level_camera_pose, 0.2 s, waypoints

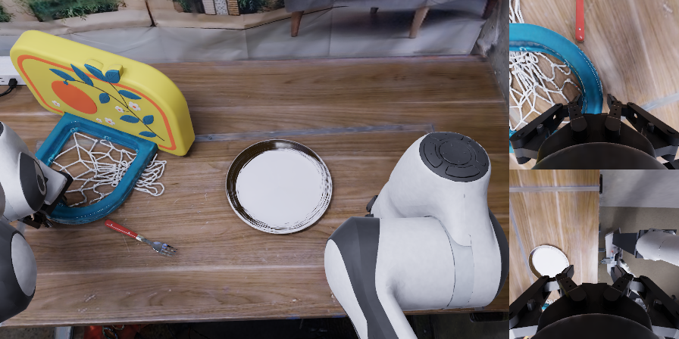R 195 734 247, -2 100 0, 3 1 -100, 85. L -472 1009 455, 0 100 0, -37 0 -93, 52. Camera 1042, 0 87 49, 100 0 0
R549684312498600500503501400085 L382752364500600500463500407052

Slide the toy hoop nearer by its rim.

L382752363500600500463500407011
